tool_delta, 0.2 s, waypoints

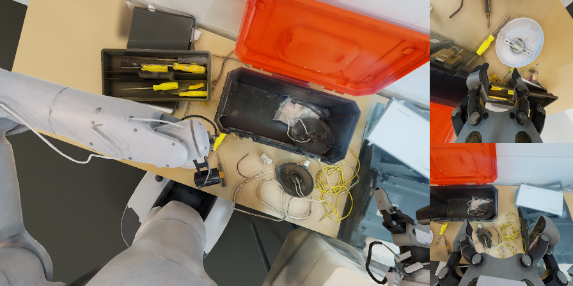R 421 439 -159, 23 58 78, 96 1 -29, 121. L -60 613 -62, 6 99 -11, -97 3 -25, 43. Camera 770, -1 100 -10, 100 1 0

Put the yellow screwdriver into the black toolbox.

L506490504496492519499
